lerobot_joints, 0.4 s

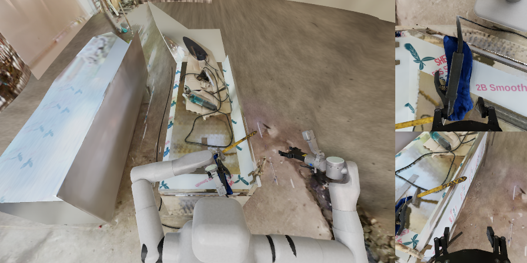R joints -16 79 43 -99 63 61 36, 460 -439 248, 74 32 -60, 37 -93 -4, 70. L joints -95 23 85 -100 -2 8 -79, 382 -51 101, 15 -27 -95, -30 91 -30, 55. Camera -52 77 1051, 63 -1 -78, -1 -100 1
{"right_j1.pos": -16.5, "right_j2.pos": 79.3, "right_j3.pos": 43.2, "right_j4.pos": -98.9, "right_j5.pos": 62.8, "right_j6.pos": 61.0, "right_j7.pos": 36.4, "right_grip.pos": 100, "left_j1.pos": -95.2, "left_j2.pos": 22.5, "left_j3.pos": 85.3, "left_j4.pos": -99.8, "left_j5.pos": -1.7, "left_j6.pos": 7.8, "left_j7.pos": -79.3, "left_grip.pos": 79}

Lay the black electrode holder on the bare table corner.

{"right_j1.pos": -16.5, "right_j2.pos": 79.3, "right_j3.pos": 43.2, "right_j4.pos": -98.9, "right_j5.pos": 62.8, "right_j6.pos": 61.0, "right_j7.pos": 36.4, "right_grip.pos": 100, "left_j1.pos": -105.5, "left_j2.pos": 7.0, "left_j3.pos": 96.3, "left_j4.pos": -88.4, "left_j5.pos": -7.1, "left_j6.pos": -1.6, "left_j7.pos": -78.9, "left_grip.pos": 77}
